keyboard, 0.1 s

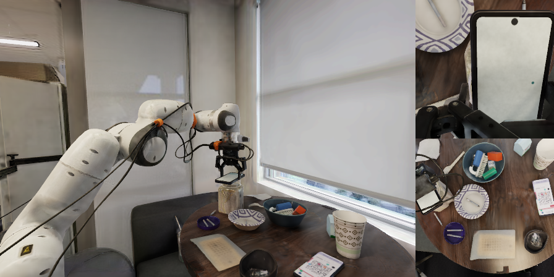R 104 252 939, 0 100 0, -85 0 53, 88. Camera 411, 0 7 100, 100 2 0

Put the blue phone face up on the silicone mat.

-
